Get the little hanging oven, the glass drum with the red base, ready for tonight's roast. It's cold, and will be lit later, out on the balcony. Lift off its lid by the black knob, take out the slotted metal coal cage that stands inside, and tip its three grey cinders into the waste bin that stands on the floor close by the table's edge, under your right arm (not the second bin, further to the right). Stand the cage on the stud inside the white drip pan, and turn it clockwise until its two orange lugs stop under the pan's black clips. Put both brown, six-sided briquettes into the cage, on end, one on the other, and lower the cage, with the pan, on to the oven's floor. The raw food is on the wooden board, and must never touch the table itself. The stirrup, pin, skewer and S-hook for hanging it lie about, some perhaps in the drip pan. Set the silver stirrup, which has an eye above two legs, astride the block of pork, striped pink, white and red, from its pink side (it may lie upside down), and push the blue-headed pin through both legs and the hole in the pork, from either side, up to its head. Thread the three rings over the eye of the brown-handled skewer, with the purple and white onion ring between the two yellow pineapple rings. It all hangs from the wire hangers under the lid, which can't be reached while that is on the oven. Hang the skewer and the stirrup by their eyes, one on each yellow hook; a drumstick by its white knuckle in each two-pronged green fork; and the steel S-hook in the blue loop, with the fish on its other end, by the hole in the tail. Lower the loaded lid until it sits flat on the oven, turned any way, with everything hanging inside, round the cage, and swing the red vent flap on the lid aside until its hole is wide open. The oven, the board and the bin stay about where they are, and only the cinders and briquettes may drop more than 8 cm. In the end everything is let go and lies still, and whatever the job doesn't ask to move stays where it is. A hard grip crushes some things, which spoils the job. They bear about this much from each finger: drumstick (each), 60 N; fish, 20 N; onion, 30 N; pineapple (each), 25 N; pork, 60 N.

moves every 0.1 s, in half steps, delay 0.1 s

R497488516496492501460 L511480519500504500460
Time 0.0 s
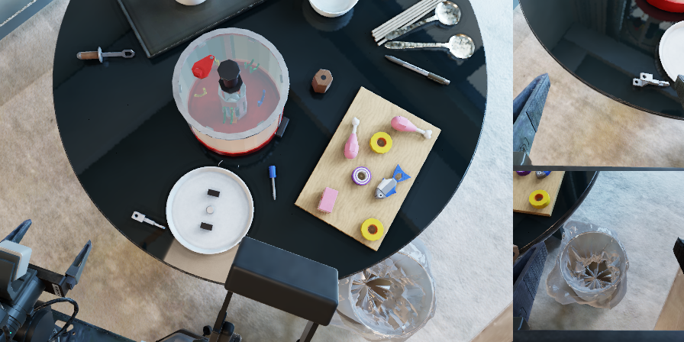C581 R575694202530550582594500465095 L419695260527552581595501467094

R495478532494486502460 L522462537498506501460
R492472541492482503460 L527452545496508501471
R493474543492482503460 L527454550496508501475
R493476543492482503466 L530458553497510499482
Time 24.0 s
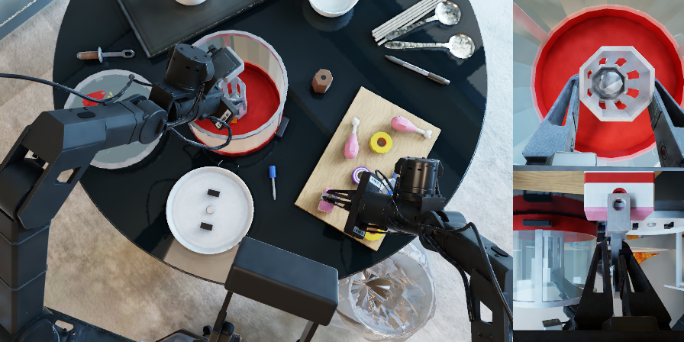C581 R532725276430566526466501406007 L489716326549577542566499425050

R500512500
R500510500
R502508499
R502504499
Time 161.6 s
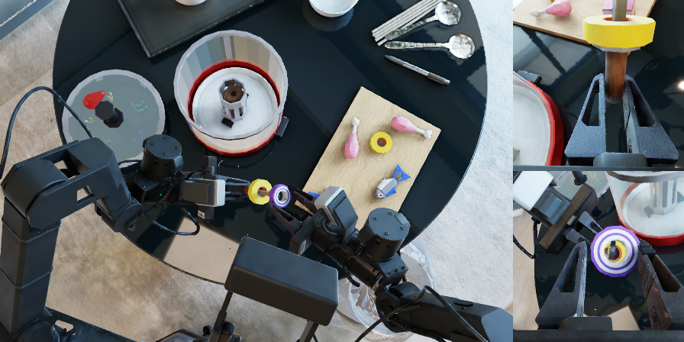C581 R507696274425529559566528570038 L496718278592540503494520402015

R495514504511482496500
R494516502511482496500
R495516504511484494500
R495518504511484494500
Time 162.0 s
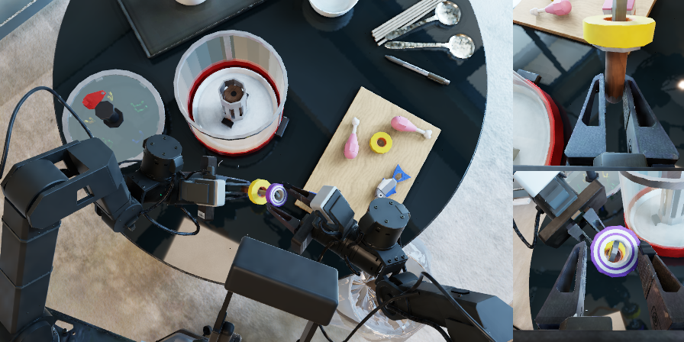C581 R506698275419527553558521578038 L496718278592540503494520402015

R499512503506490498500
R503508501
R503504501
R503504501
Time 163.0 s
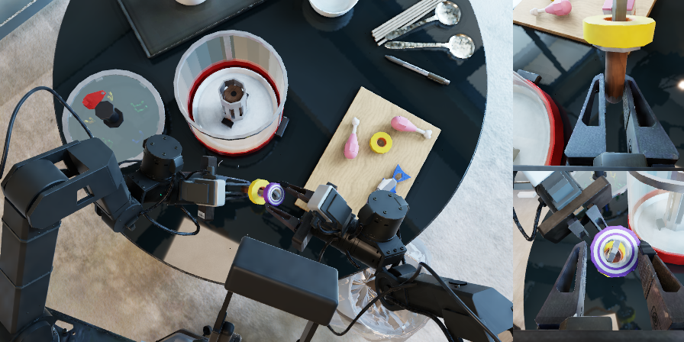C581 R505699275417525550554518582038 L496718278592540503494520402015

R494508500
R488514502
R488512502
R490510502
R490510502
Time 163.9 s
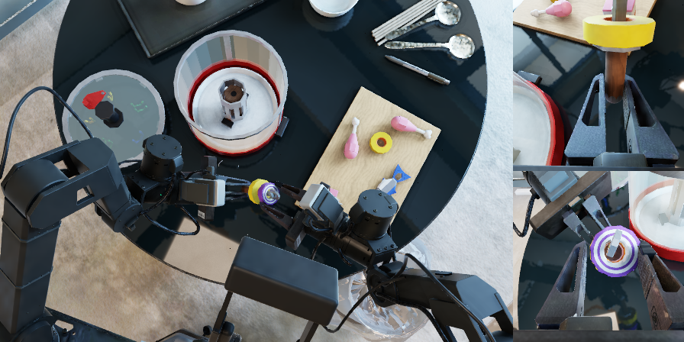C581 R503704276417526550555518581038 L496718278592539503494521402015

R492500501500500500514
R496496500500500500512
R496494500501498502508
R494492500
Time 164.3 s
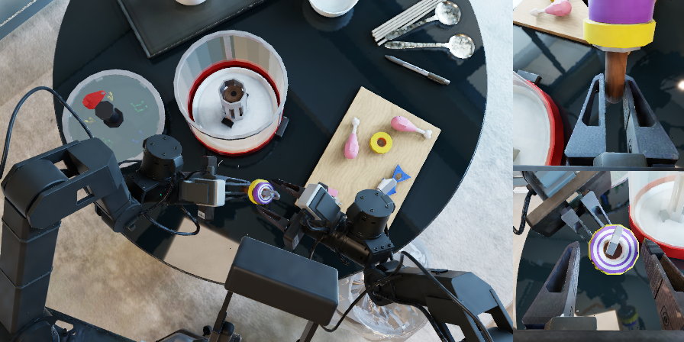C581 R502705276418527550555519581049 L496718278592539503494520402015

R494492502
R496494500
R497496499
hold
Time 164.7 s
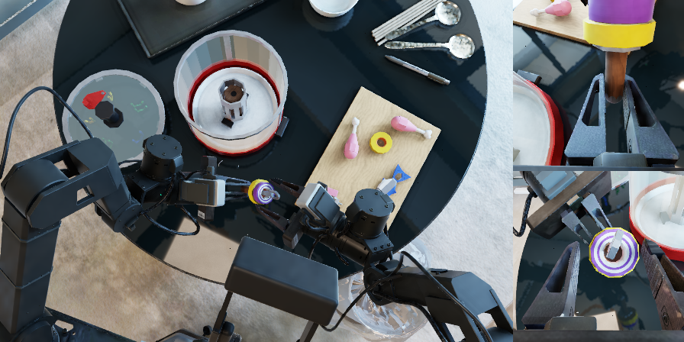C581 R502705276418527550555518581049 L496718278592539503494520402015

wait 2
R525492487
R552484472
R552486479
R557496492498508494500
R567506497494512489500
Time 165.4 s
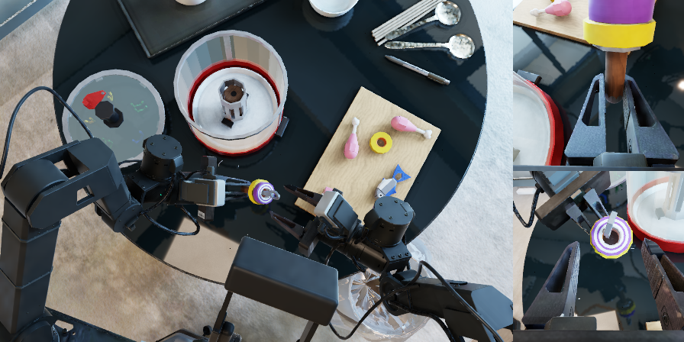C581 R510702273418526550555518581049 L496718278592539503494520402015

R552512498493510492500
R550512515494514489500
R553526527491520486500
R561532533487522483500
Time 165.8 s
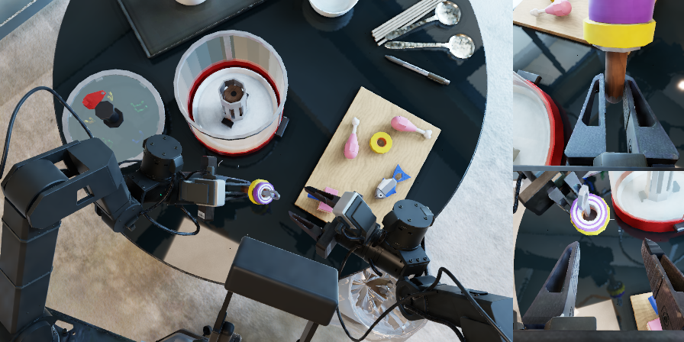C581 R521706275426537556565519573049 L496718278592539503494520402015

R560530535488522485505
R563532537487522483505
R559530534488520485500
R559530534488520485500
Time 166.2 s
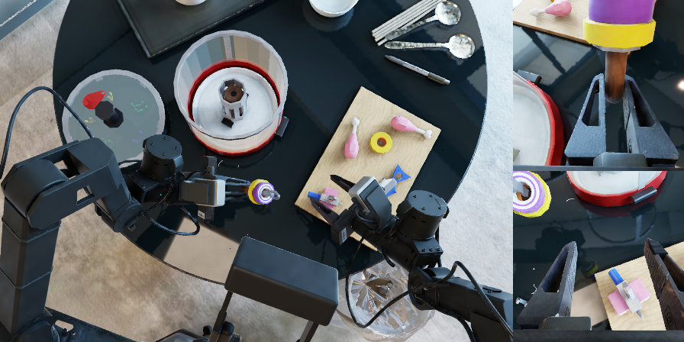C581 R531711280437547562575517564054 L496718278592539503494520402015

R562534535487522483500
R559532534488520485500
R559530534488520485500
R564534534487522483500
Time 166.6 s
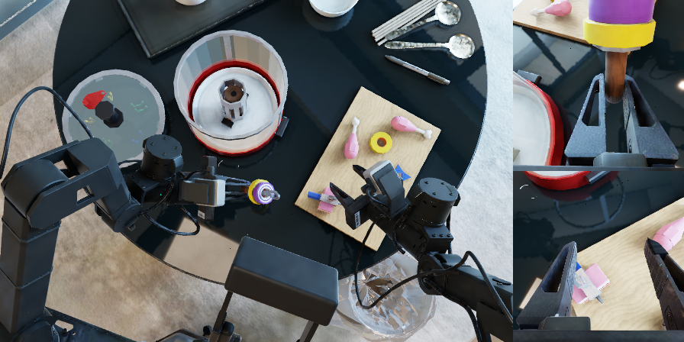C581 R543717287453559565585513550054 L496718278592539503494520402015

R559530532488520485500
R559532532488520485505
R561530533488522485505
R559528532488520485500
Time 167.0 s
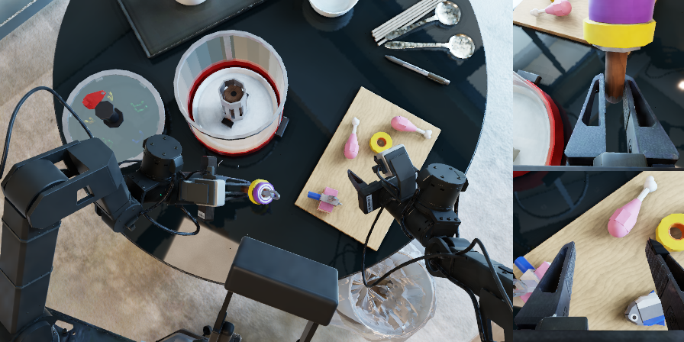C581 R553722293466568566592508539058 L496718278592539503494520402015

R537518520492512490500
R530514517495510493500
R531516514495510493500
R533518513493510492500
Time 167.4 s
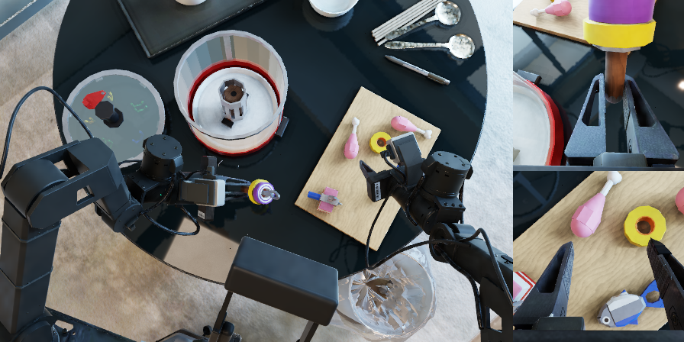C581 R559725296475572565595504532058 L496718278592539503494520402015

R528516511493510494500
R521510511496508495500
R520510508496506495500
R519510506496506495500
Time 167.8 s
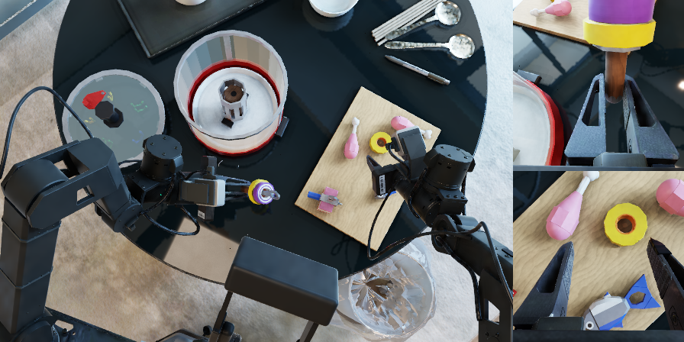C581 R562727298480575564596502528058 L496718278592539503494520402015

R520510508496506495500
R520510508496506495500
R517508505499506496500
R511506502
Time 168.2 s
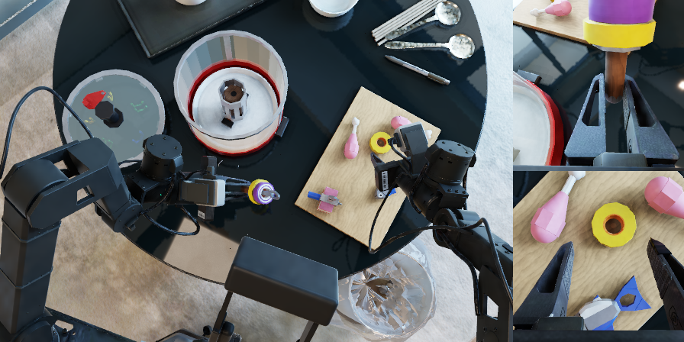C581 R565728300484576563597500525058 L496718278592539503494520402015

R506504500
R506504500
R506504500
R506504498
R506502498
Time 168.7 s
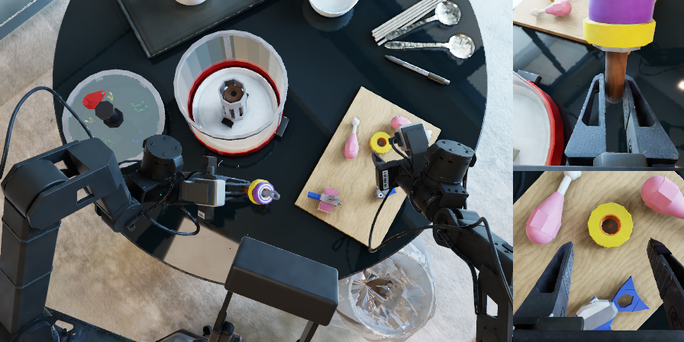C581 R565729300484576563597500524058 L496718278592539503494520402015

hold
hold
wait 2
R493514509
R487526517
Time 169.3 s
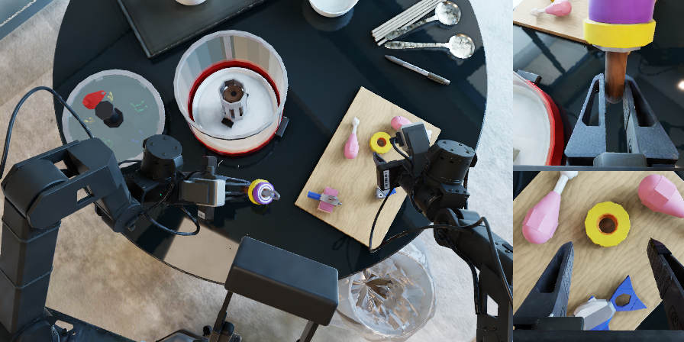C581 R566730300485576563597499523058 L496718278592539503494520402015

R484536519
R485524512
R490516512
R492512514
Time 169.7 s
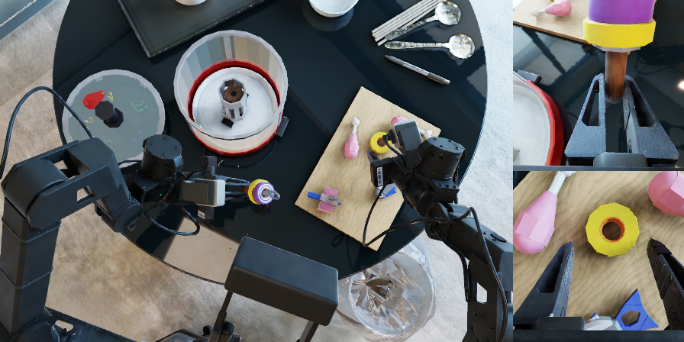C581 R564735302485577562597500523058 L496718278592539503494520402015

R493512515
R492510507
R494508507
R493508509
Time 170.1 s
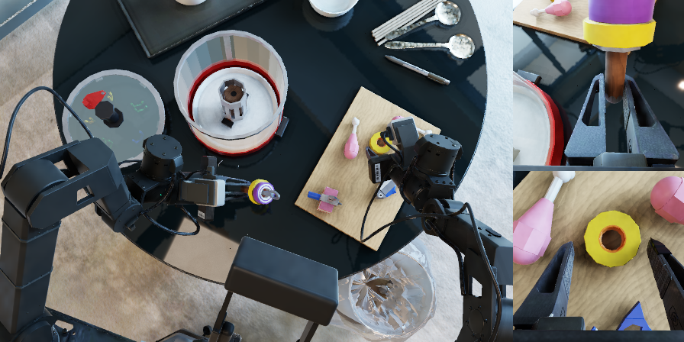C581 R564737304485576563597500523058 L496718278592539503494520402015

R493512511
R493512509
R493508505499498503495
R494502502499498503495
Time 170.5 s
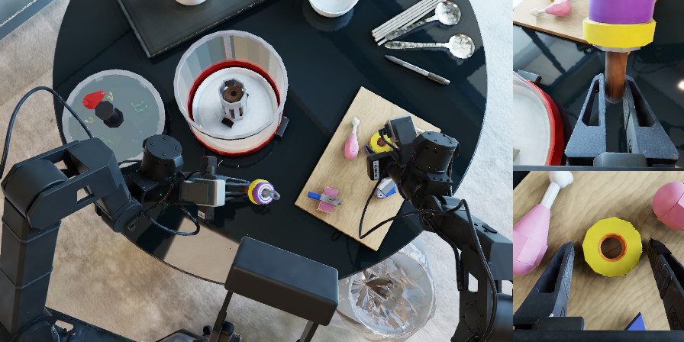C581 R564738306485576563597500523057 L496718278592539503494520402015

R496502500500498500490
R496502500500498500490
R496502500500498500490
R496500501500498500490
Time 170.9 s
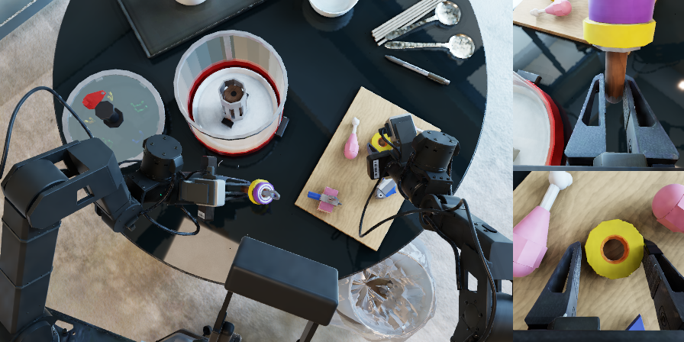C581 R564738306485576563597500523045 L496718278592539503494520402015

R496502500500500500491
R496502500500500500495
R496502500500498500495
R498500501500500500495
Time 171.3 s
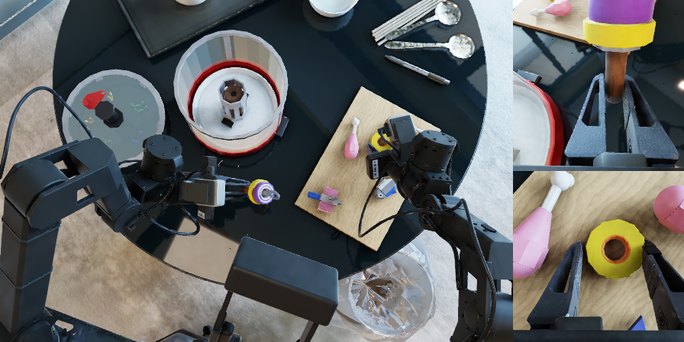C581 R563738306485576563597500524045 L496718278592539503494520402015

R500500500500500500505
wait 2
R500472500
R500444500
R485424488504498505500
R475410486510496511500
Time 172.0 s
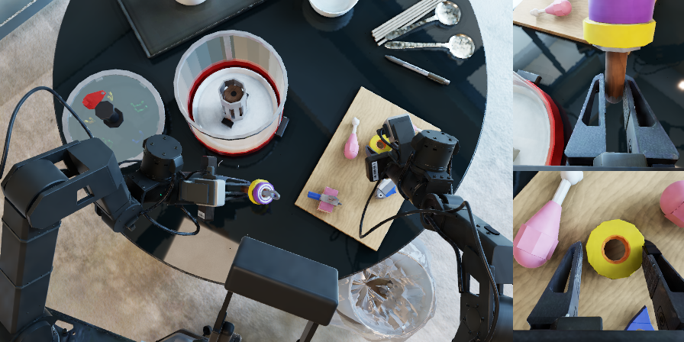C581 R562732305484577562597501525045 L496718278592539503494520402015

R462426467510492515500
R454450455508490516500
R452464452508492516500
R452464452508492516500
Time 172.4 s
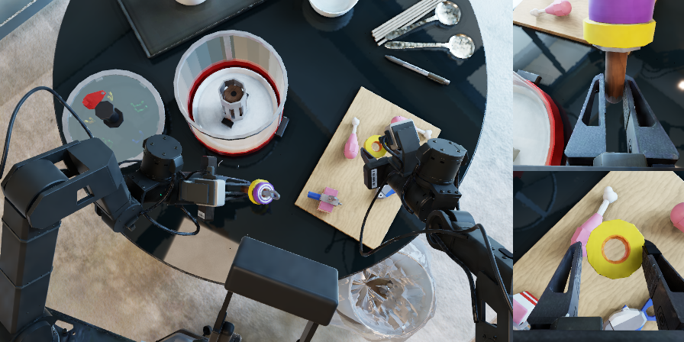C581 R552721297471570566595510531045 L496718278592539503494520402015

R452458452511490517500
R454458455511490517500
R455460453510492515500
R452460452509492518500
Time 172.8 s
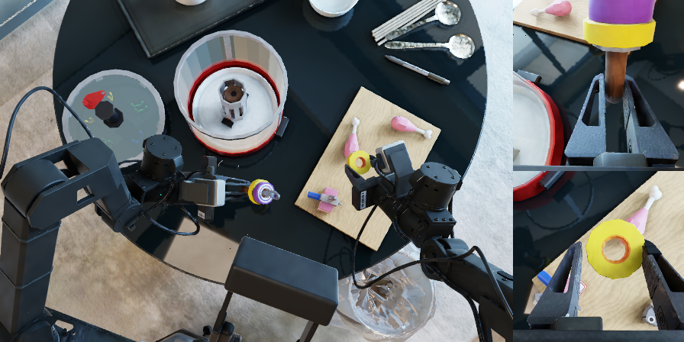C581 R544715289461563568591517536045 L496718278592539503494520402015

R453458453509490518500
R454458455510490515500
R453458453511492517500
R453460453511490517500
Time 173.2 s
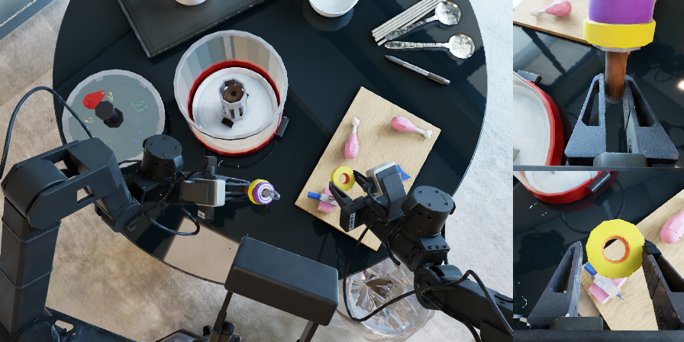C581 R533707280449552568586527544045 L496718278592539503494520402015

R452462452510490515500
R453460453510492515500
R456462455508492516500
R473474472506494511500
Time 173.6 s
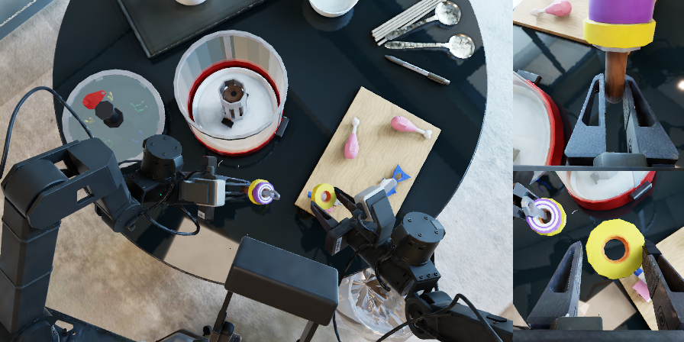C581 R525701272440543568580532550045 L496718278592539503494520402015

R478478476505494509500
R480478480505496509500
R479476478506496511500
R483480483505496509500
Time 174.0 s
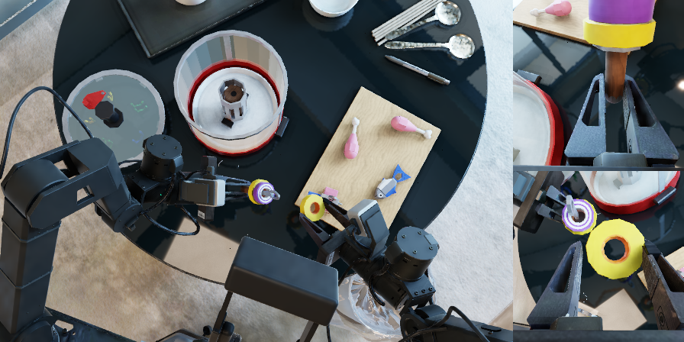C581 R521699268436538567577535553045 L496718278592539503494520402015

R486484484504496505500
R489484487504498505500
R492484490504498505500
R492486490
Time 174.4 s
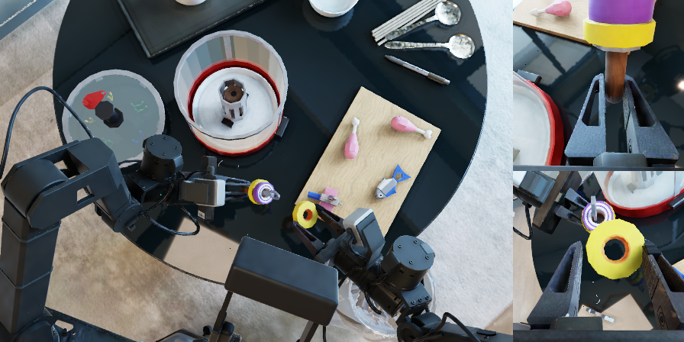C581 R518697265434535566575536556045 L496718278592539503494520402015

R492486490504500505500
R493486492504500505500
R499492496
R499494498
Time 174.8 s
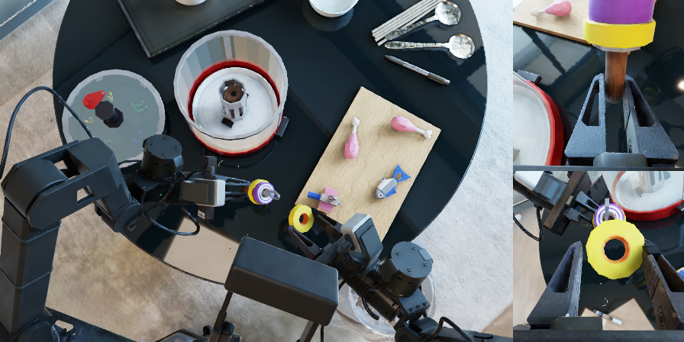C581 R516695264432533566573537557045 L496718278592539503494520402015

R502494499
R503494501
R503494501
R503494501
R503496501
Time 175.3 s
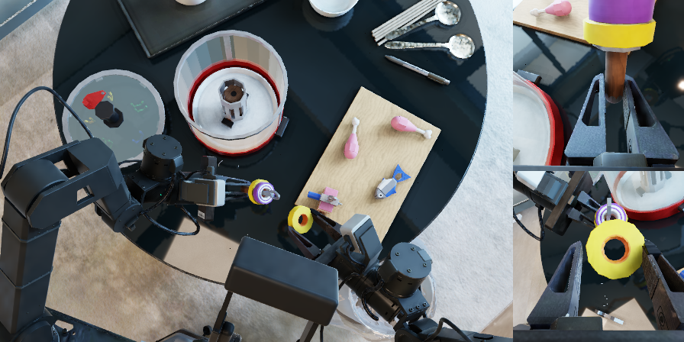C581 R516695264432533566573537557045 L496718278592539503494520402015

hold
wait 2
R491496516
R480492533
R472486545
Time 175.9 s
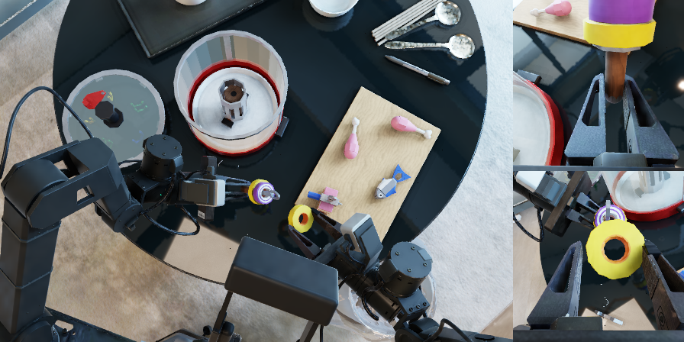C581 R516694266433532567574537557045 L496718278592539503494520402015

R470488545
R474496533
R478504521
R483514511
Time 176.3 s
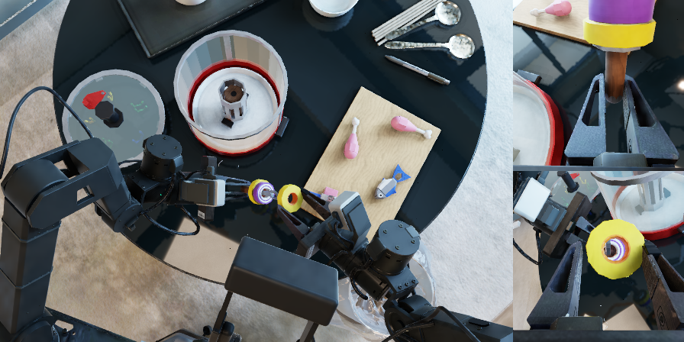C581 R511692273433532567574537557045 L496718278592539503494520402015

R485518506
R489518506504492499500
R491516505509484497500
R493516505511482494500
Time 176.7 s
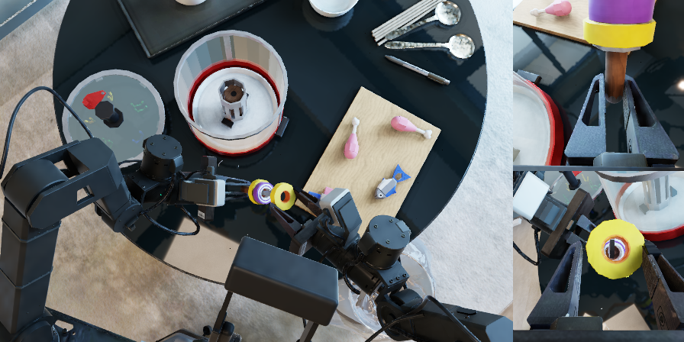C581 R509695273429531564571534562045 L496718278592539503494520402015

R495518504511484494500
R492516503511482496500
R493518505511482496500
R493518505511482494500
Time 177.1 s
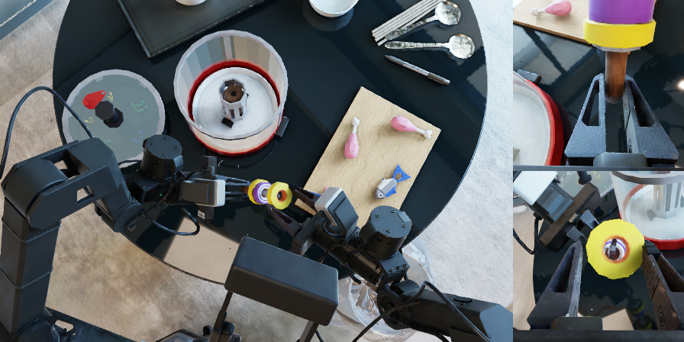C581 R507697274422527557563525574045 L496718278592540503494520402015

R492520503509482495500
R493520505509482495500
R493520505509482497500
R497514503506490498500
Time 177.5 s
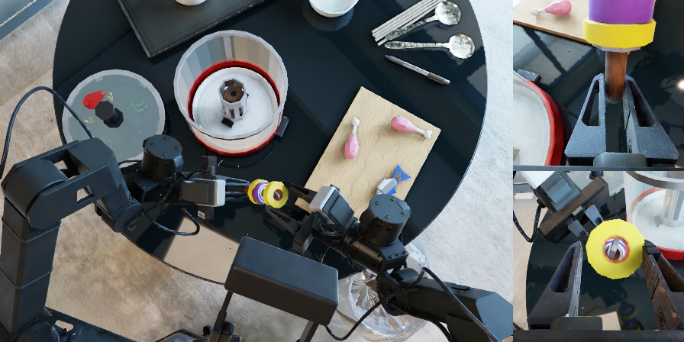C581 R506699275417525549554518582045 L496718278592540503494520402015

R501510502
R500508500
R500508500
R500508500
R500506500
R500506500
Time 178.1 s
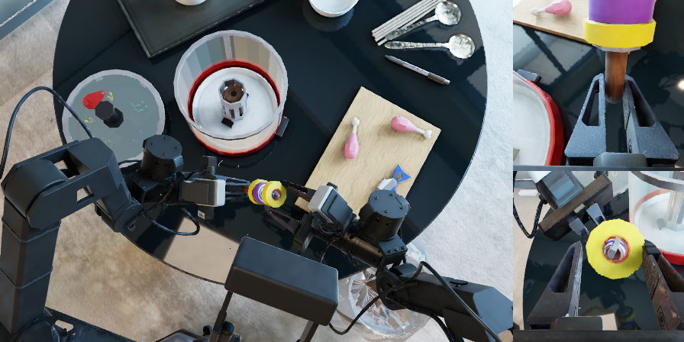C581 R505699275416525549553517583045 L496718278592540503494520402015

R502506499
R502504499
hold
hold
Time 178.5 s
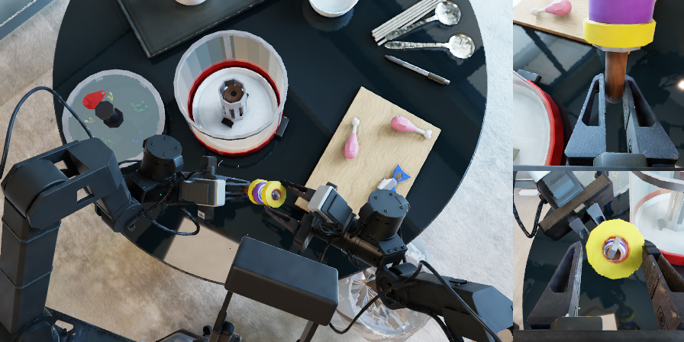C581 R505699275416525548553517583045 L496718278592540503494520402015

R496506501
R492510501
R488512502
R490510502
R492508501
R492506501
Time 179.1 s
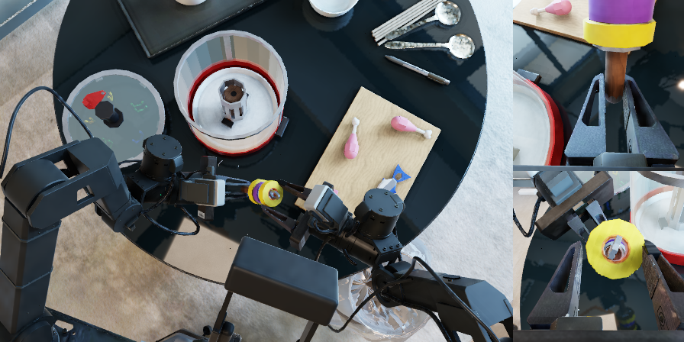C581 R504702275416526549553517583045 L496718278592539503494521402015

R494504502500500500514
R494496500501500502512
R496492500501500502508
R496492500
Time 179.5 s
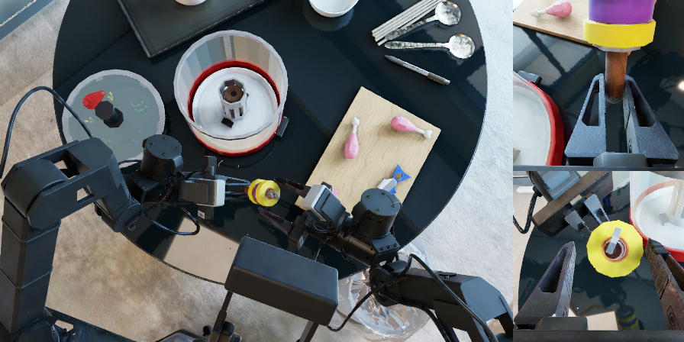C581 R504703275417526549554517583056 L496718278592539503494521402015

R496492500
R496492500
R497494499
R497494499
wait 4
R526494488 L491474510504510494490
R550486475 L482448521506522487490
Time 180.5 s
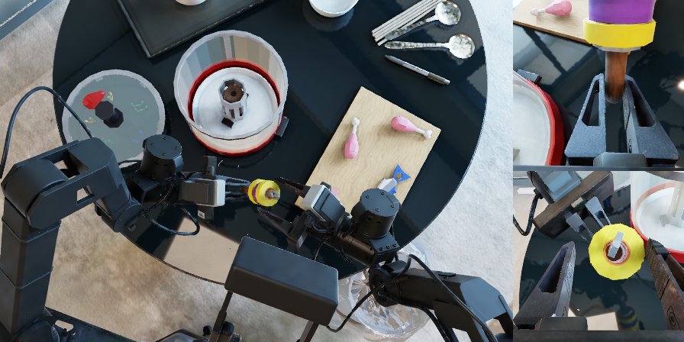C581 R505702274416526548553518583056 L495716277593537496488520403015

R551486477 L482448532508516488490
R550478475506498498492 L492448531508516488490
R551472466509494497492 L499448513506524487490
R550474469508496497495 L502452516506520487490
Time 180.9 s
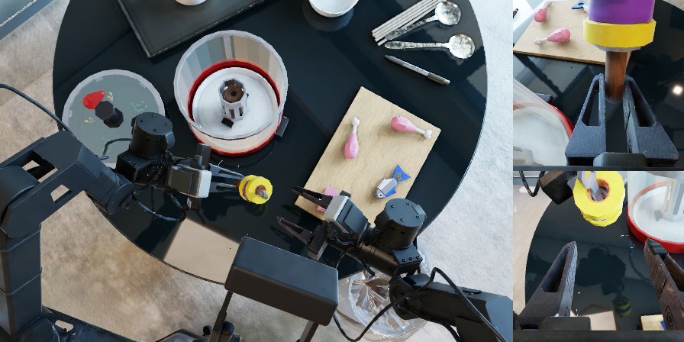C581 R515697269416525548552514584049 L494706280594529484476526407015

R557452464518492498485 L511440513509522484490
R566436452526484495485 L520432503508530482490
R568418458532482495491 L534422500508532480490
R560412467534482494500 L542420499508532480490
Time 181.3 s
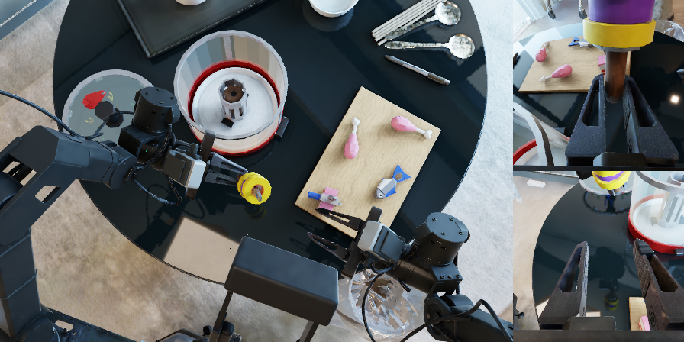C581 R526685260411519541541497591035 L498693280592519466461535415015

R546412479536484493500 L552420491509534478490
R536412482535484496500 L559422487507534478490
R524412489535482496500 L573424479508534480490
R516414496534482494500 L579426473506536481490
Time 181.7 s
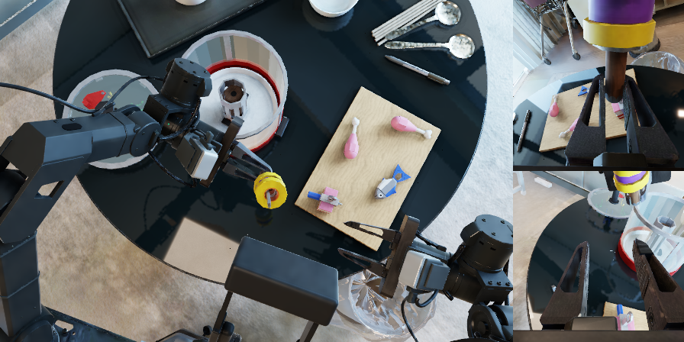C581 R531671256407514534530476592035 L507679277585511449450545426015

R501412504535480496500 L590426467506534481490
R490410508535480496500 L596430465506532483490
R483430513526484497500 L563458479504518488490
R483454513516488498500 L531482491502508495490
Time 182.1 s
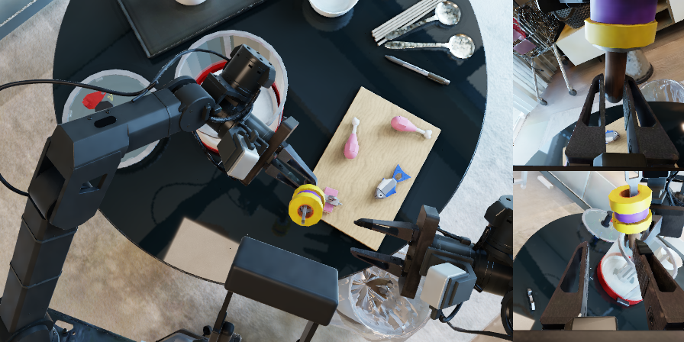C581 R530655257404511525517453587035 L522668271575504434442553438015

R487474511510492498500 L510498498
R489482510506494500500
R490482508508496499500
R492486507506496500500
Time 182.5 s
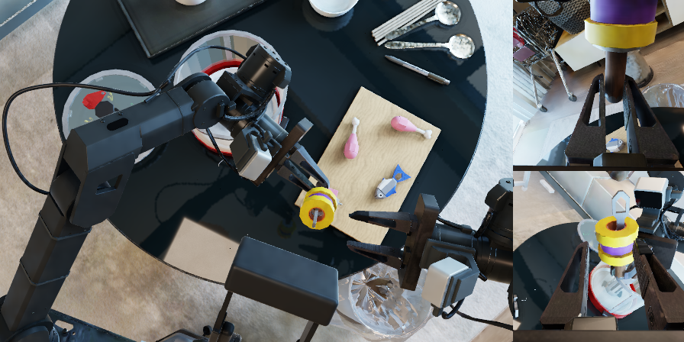C581 R528650259403510521513448584035 L523668271574505433441553439015

R493488505506496500500
R493488505506496498500
R493488505506496498500
R495492504
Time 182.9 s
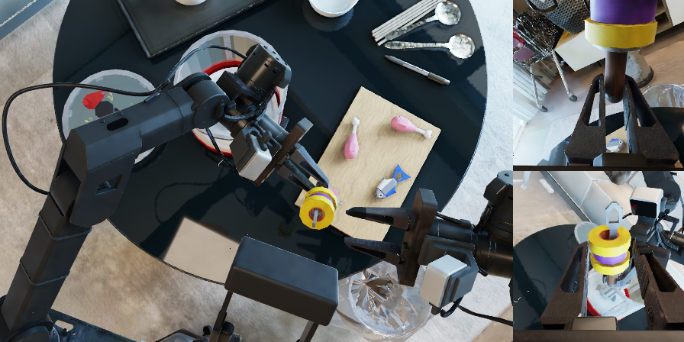C581 R527648259402510520511445583035 L523668271574505433441553439015

R497498503
hold
hold
hold
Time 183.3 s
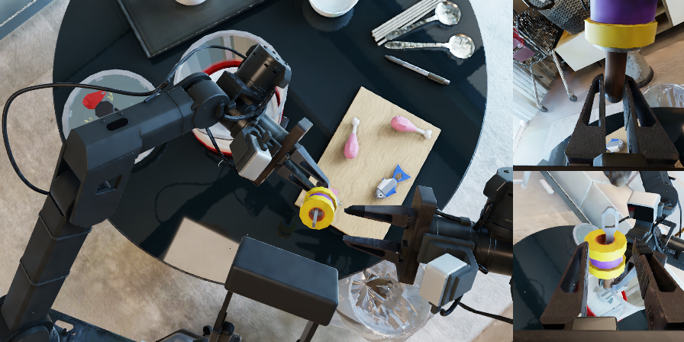C581 R526648260402510520511444582035 L523668271574505433441553439015

R482504504
R468506505501500502500
R463504503
R477504500
R481502501
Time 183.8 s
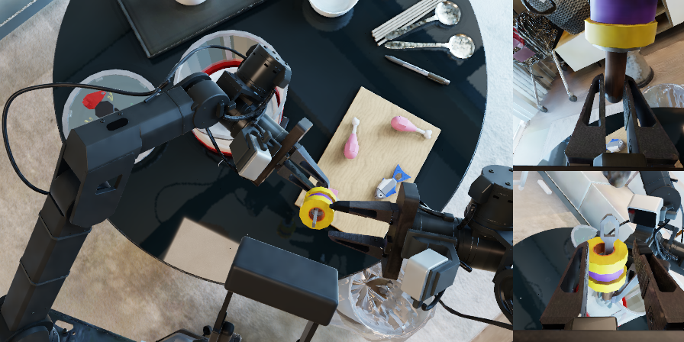C581 R521648261402509519511444582035 L523668271574504433441553439015

R484502502
R481504501
R489502500
R489504500
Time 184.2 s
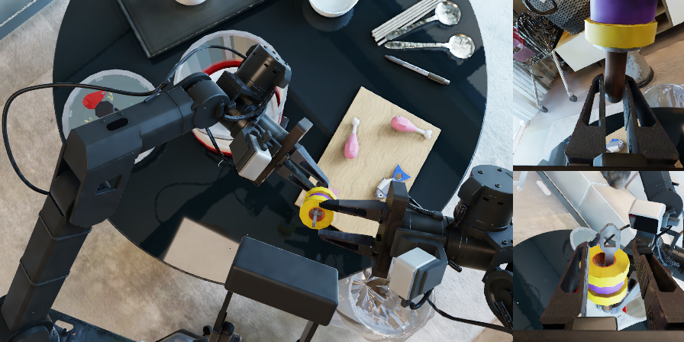C581 R518648261402509520511444582035 L523668271574504433441553439015

R488502502
R484504502
R485504501
R492504501500498500465
